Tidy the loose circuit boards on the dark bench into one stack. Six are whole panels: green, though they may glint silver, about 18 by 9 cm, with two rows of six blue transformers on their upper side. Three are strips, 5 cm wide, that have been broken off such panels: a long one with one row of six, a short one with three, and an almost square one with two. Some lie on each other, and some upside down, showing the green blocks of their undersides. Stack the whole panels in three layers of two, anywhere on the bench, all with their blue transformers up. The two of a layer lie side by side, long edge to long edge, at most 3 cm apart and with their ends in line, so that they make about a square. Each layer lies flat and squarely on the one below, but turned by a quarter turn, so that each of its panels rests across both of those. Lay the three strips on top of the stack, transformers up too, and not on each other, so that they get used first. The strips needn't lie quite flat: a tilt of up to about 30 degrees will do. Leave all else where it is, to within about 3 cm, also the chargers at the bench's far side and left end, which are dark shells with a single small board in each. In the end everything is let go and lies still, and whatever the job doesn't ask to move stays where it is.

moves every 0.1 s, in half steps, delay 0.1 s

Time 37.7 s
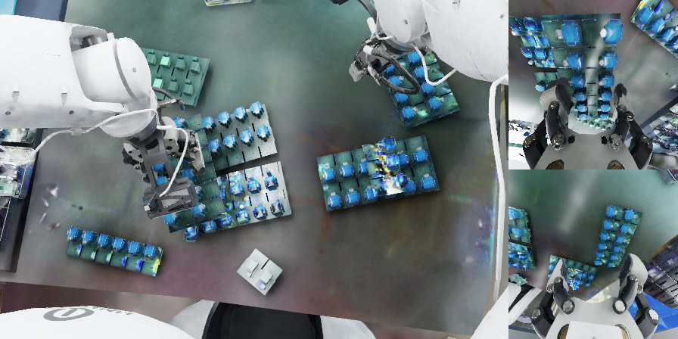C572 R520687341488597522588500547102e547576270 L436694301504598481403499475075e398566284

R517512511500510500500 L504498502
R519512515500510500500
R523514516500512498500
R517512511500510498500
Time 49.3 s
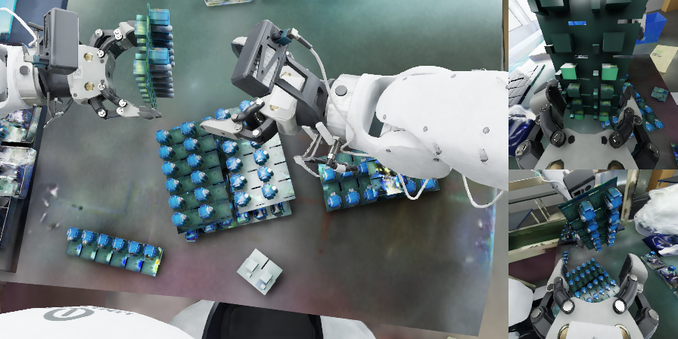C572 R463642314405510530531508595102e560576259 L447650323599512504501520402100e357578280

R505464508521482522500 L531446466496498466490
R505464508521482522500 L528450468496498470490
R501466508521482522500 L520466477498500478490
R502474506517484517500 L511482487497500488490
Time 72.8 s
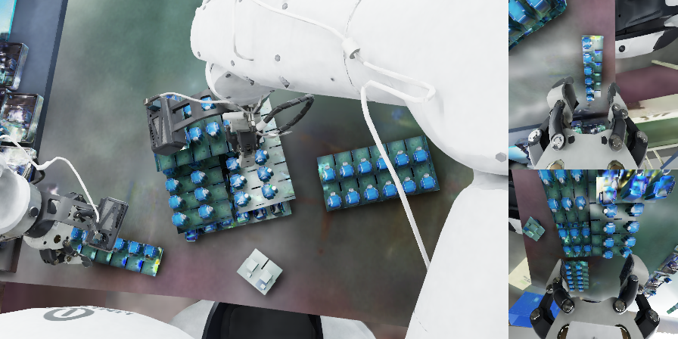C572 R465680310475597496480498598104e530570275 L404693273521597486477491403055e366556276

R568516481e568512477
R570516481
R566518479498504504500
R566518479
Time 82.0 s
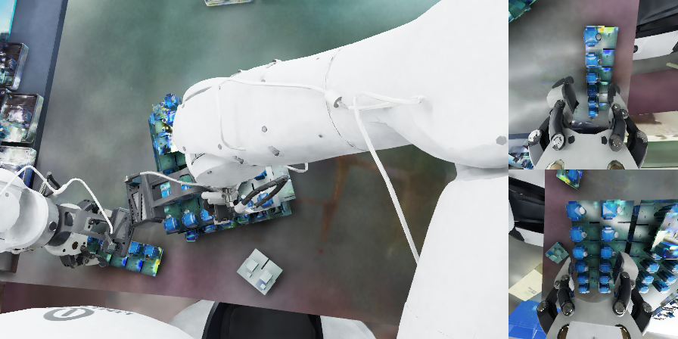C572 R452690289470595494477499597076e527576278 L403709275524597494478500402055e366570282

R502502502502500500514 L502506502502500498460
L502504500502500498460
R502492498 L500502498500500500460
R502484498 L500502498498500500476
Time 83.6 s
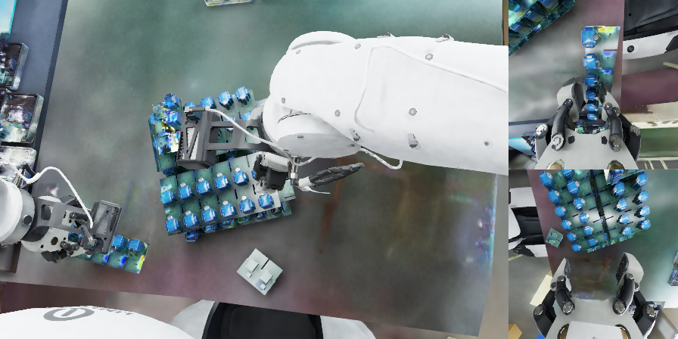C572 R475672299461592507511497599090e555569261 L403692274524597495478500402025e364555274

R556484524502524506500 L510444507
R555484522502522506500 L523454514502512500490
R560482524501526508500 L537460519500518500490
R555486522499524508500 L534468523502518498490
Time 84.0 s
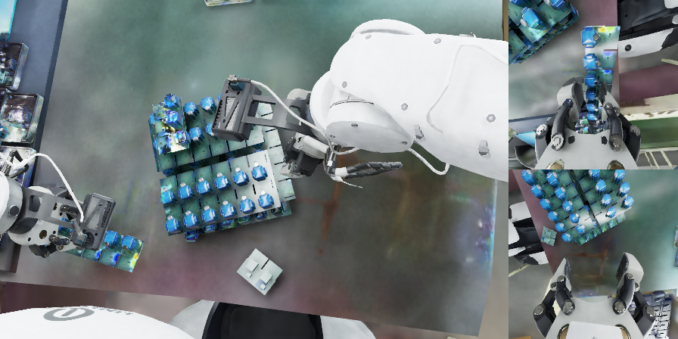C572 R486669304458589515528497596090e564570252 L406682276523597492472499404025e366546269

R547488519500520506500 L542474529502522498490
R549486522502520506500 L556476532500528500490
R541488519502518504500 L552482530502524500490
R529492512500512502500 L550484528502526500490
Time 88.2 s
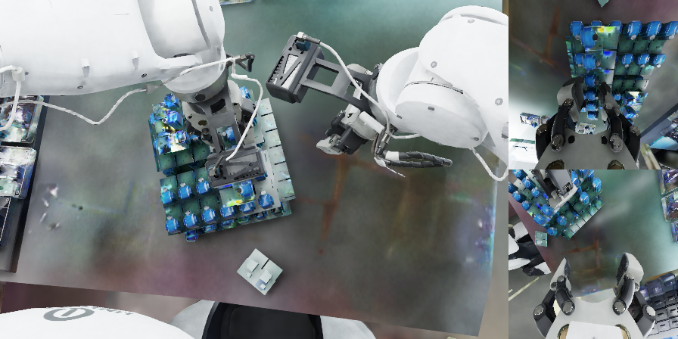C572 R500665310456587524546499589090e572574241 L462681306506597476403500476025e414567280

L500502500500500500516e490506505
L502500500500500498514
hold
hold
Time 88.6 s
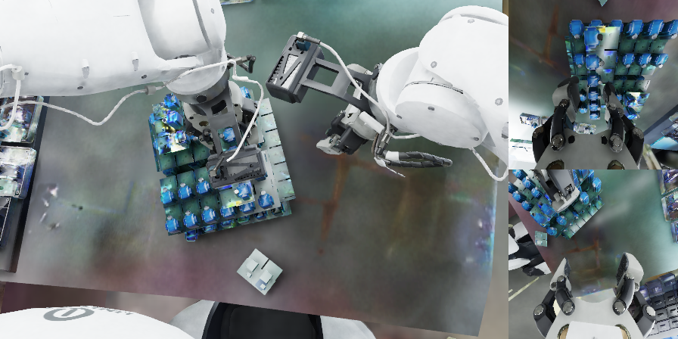C572 R500665310456587524546499589090e572574241 L462682306506597476403500476039e413568281

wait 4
L500490498
L500482498
L503466484500492500540
L504456466500486500540
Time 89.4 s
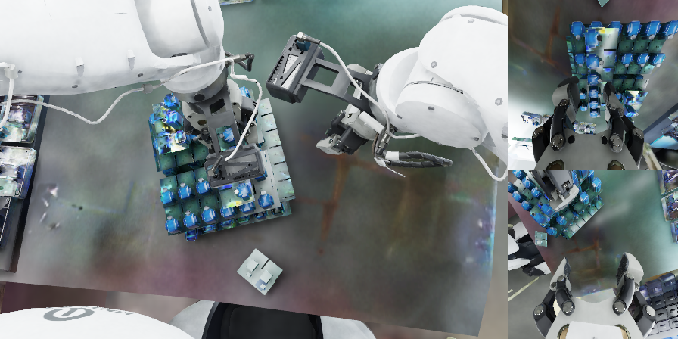C572 R500665310456587524546499589090e572574241 L462679305506597476403500475046e412565280

L508456450500480500528
L506462440500476502509
L504472444500482502500
L504478442500480502500
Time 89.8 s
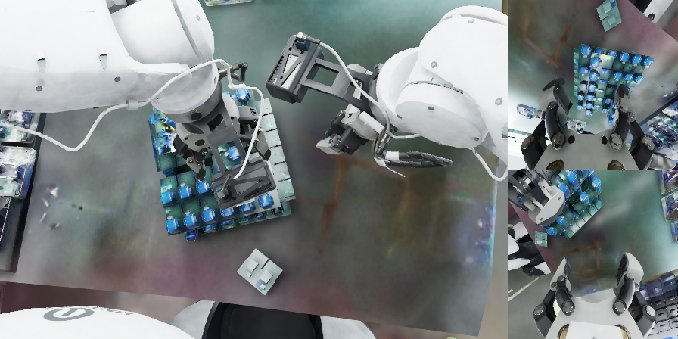C572 R500665310456587524546499589090e572574241 L464671296510597477408500460080e409556277

L507482434500474502500
L504486440500480502500
L502506442502482502500
L504522438502476502500
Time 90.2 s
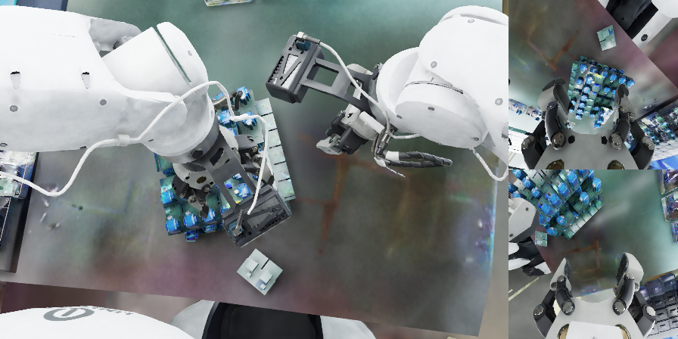C572 R500665310456587524546499589090e572574241 L466668284514597479417500445080e410548272

L502526438500480504500
L502534446500482502500e501514512
L504544448500482502500e496530526
L505550436496480500500
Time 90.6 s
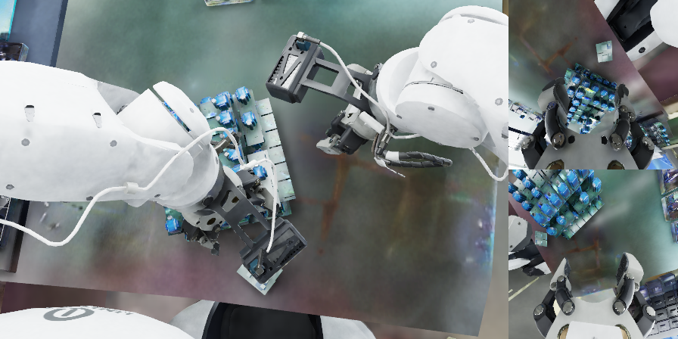C572 R500665310456587524546499589090e572574241 L467674273516597484427501432080e413548270

L503534456498488500500
L499538460498490502500
L507548462500486502500e498552532
L501554454498486502500e493564540
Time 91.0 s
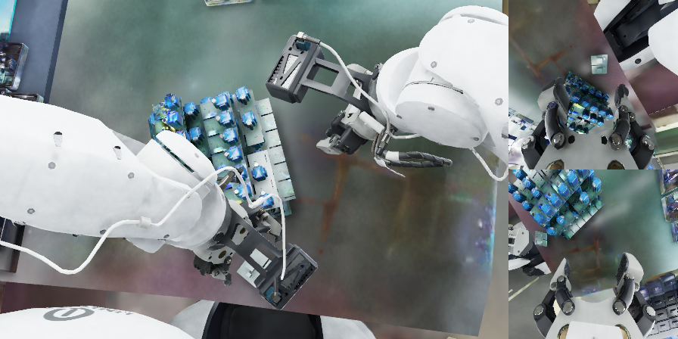C572 R500665310456587524546499589090e572574241 L469682266518597486435501424080e414553273

L505534462496490500500
L500530476496496500500
L503532486498496500500e492544524
L501532490e486550527
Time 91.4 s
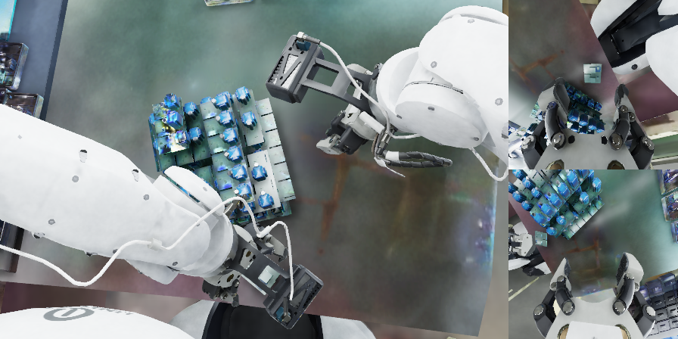C572 R500665310456587524546499589090e572574241 L469690260518597486440500420080e414562278

L505524486
L503520490500498500500
L500516494e489530513
L500514498e481534517
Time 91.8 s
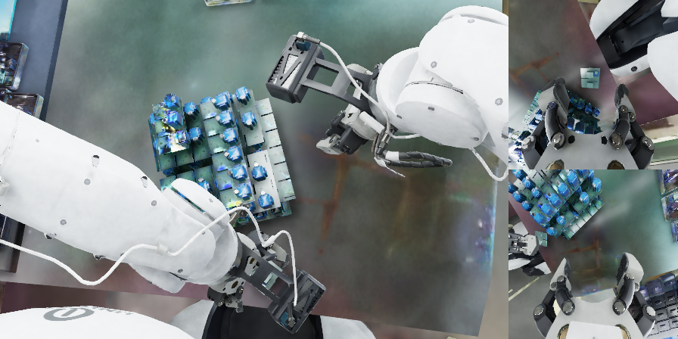C572 R500665310456587524546499589090e572574241 L469694258518597486441500419080e413568281

L504512496
L502512498
L500512500
L500512500e485526511
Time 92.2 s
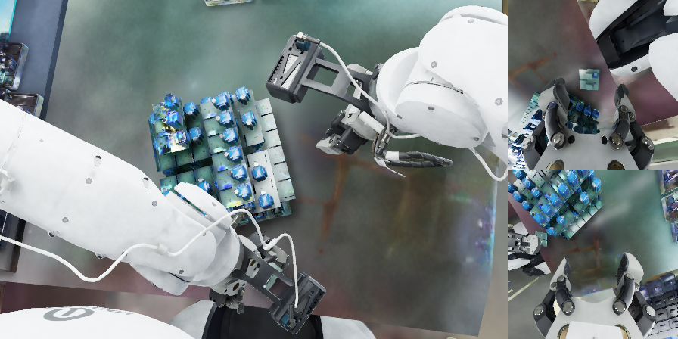C572 R500665310456587524546499589090e572574241 L469697258518597486441499419080e411573283

L502508500e485522511
L504504498
L502500498
hold
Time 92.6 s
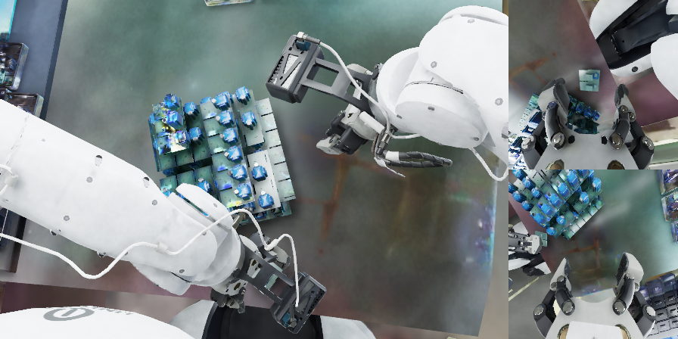C572 R500665310456587524546499589090e572574241 L469698258518597486441499419080e409576284

hold
R498496500498502502500 L498506504504500500494
R498492500496502506500 L497512508508500501494
R494480504489504511492 L493524512514502503500
R491470509485506517492 L491534513520504503500e512532503
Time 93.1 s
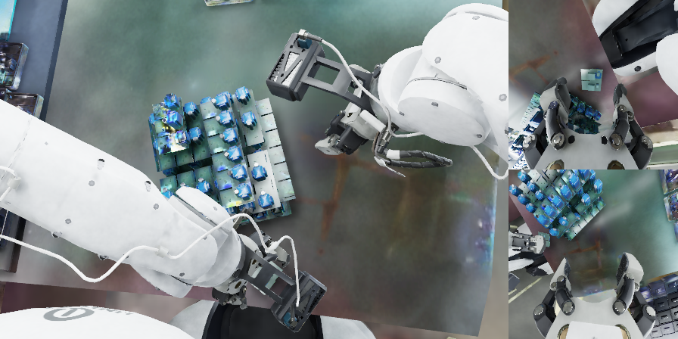C572 R499664309453586522547503588089e572574241 L469699260518598491442503419075e410577284

R489460513482506521495 L493542512518504503500e508546505
R487456513480508525500 L496546504510502503500
R485454513478510526500 L498544504506502502500
R487456513478508526500 L498538502
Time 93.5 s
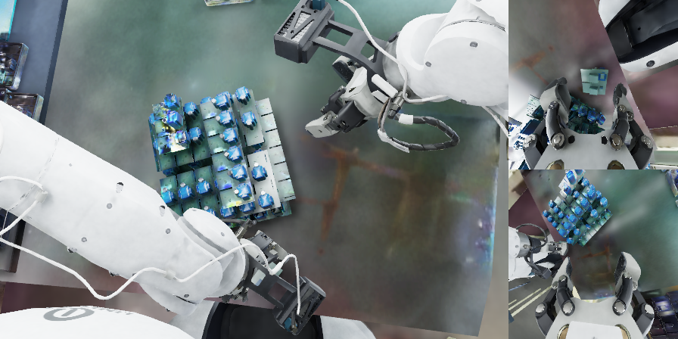C572 R496655311440579513550524583083e571573242 L468707262516599501439511421075e412584284

R487456513478508526500 L500524500e481542509
R487456513478510526500 L500514500e473540510
R485456511478508526500 L500508496498498500460
R485456511478508526500 L502504498498498500460
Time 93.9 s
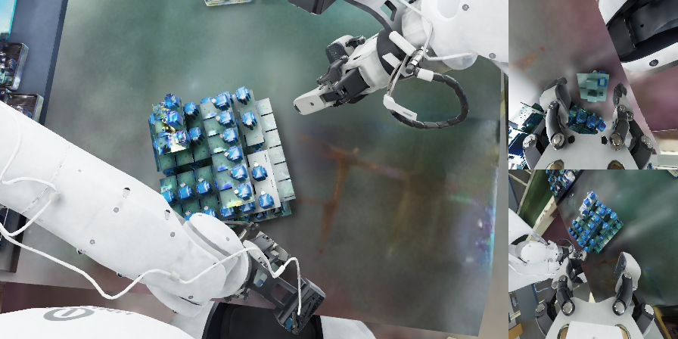C572 R493646313425566505547548574083e570574244 L468712262515599502439511422068e411590285

R485456511478508526500 L500502500500500500460
R485456511478508526500 L500502500500500500460e482520505
R485458511478508526500 L500500500500500500460e477522506
R485458511478508526500e501524510 L502500496498498500460
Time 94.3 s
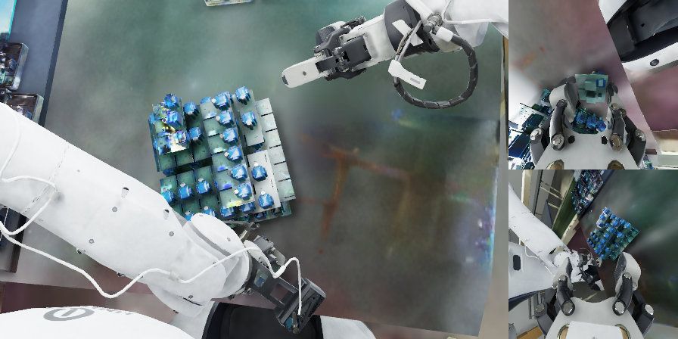C572 R490636315414550500540568561083e569575246 L468712263515599502439511421048e409592286

R483456509476508528500e503528510 L502494498
R485454511476508528500 L500486502
R487456511478508526500 L500464502
R485456511478508526500 L498448502e467480508
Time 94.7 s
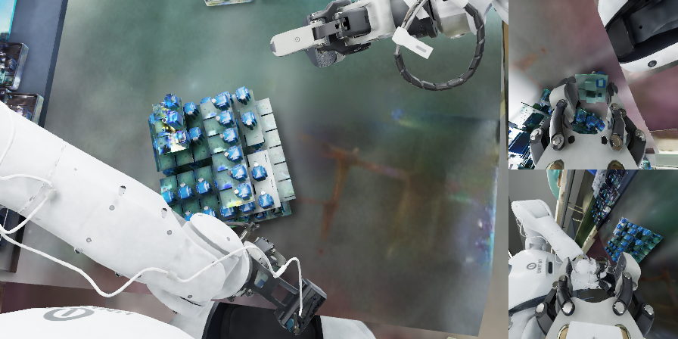C572 R487626317405531499527584546083e569579248 L468710262515599501439510421048e408591286

R485464507480506525500 L501434508500500494490e457472511
R488470505484506521500 L503428510499498490490
R492482503489504513500 L501444512500498494490
R494488500493500508500 L501446518501498488490
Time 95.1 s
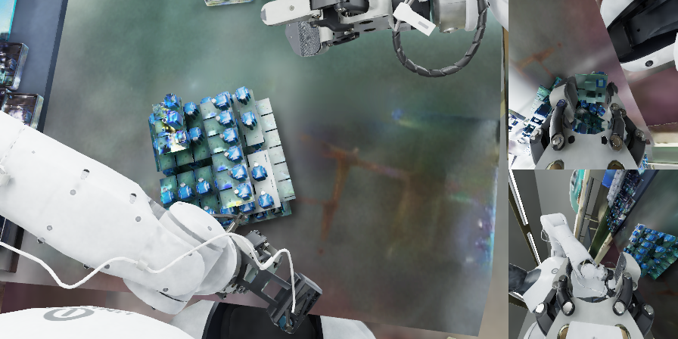C572 R484619318401516501515593534083e569581249 L468698263519598501441512420048e401584287

R496490500496500506500 L500436524499496480490
R496492502496500504500 L502444526499496482490
R498496500 L502446530499496480490
L502438534500494474490
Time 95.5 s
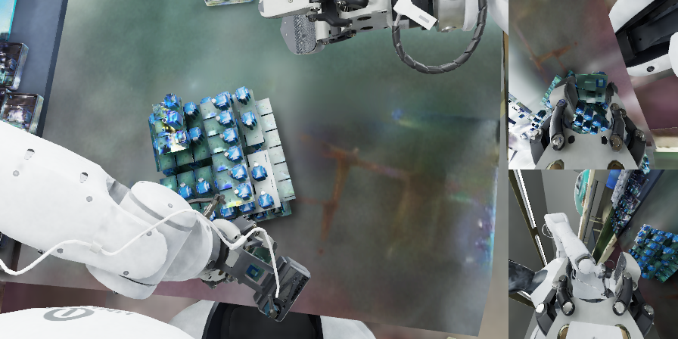C572 R484617319401512501512595530083e570582249 L469687266530595500444517419048e391578288

L500446532500494476490
L500446530500494476490
L499440536500492474490
L498448534500494478490
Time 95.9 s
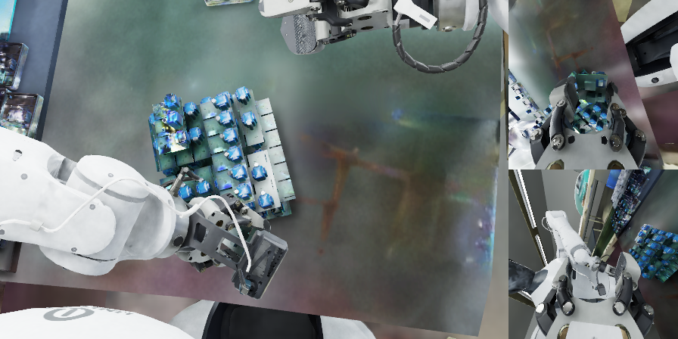C572 R484617319401512501512595530083e569582249 L470676272547588500452526416048e377574286

L498448532500494478490
L500438534500492474490
L498448532500494478490
L498448532500494478490
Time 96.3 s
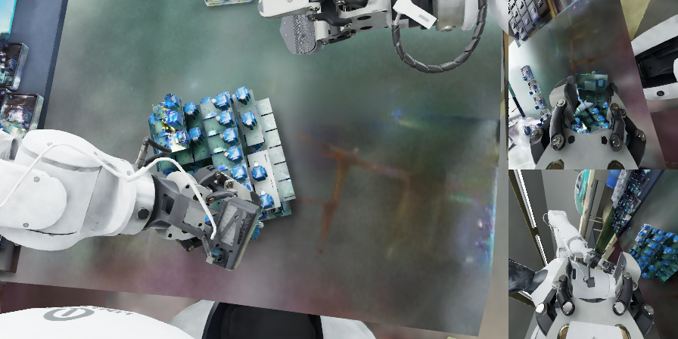C572 R483617318401512501512595530083e569582249 L470664277562578501461532414048e363573282

L497440538500492472490
L496450534500494478490
L494452532499494480490
L497440538500492474490
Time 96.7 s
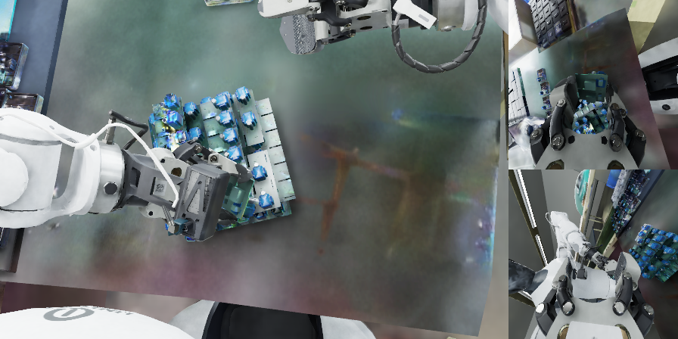C572 R483617318401512501512595530083e569582249 L471653282575566501470536412048e353573277

L495450536502492478490
L496452534500492478490
L495444536498492474490
L493454536499492480490
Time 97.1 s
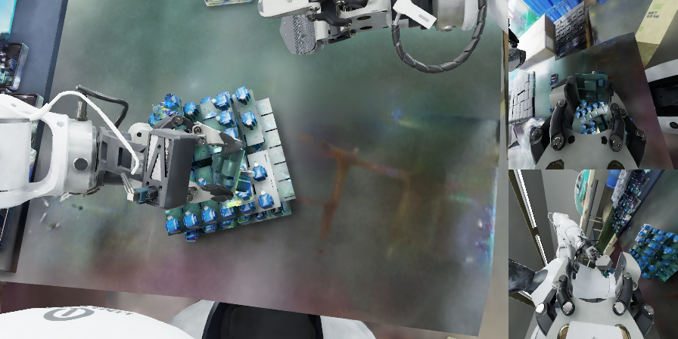C572 R483617318401512501512595530083e569582249 L472641288586551504481539410048e346575273

L493454536499492480490
L495444538500492474490
L493454536499492480490
L491456535499492480490e485506487
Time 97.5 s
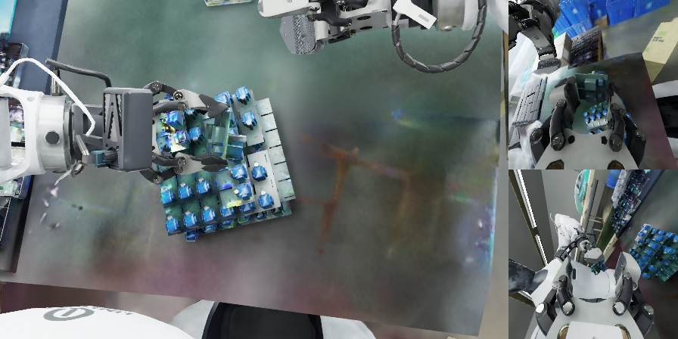C572 R483617318401512501512595530083e569582249 L472630294593535507492540409048e342577270

L493446540498492474490
L491460537499492480490
L493468538500490478490
L495470538498490474490
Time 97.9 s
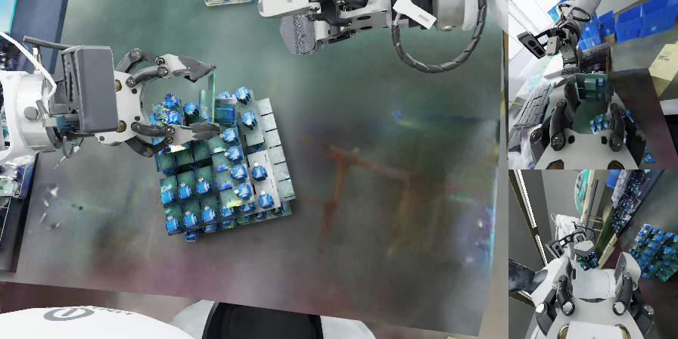C572 R483617318401512501512595530083e569582249 L473619300598518510502539408048e340578268

L492484531497492482490
L492500531497494482490
L494506534497492480490
L496516534497492482490
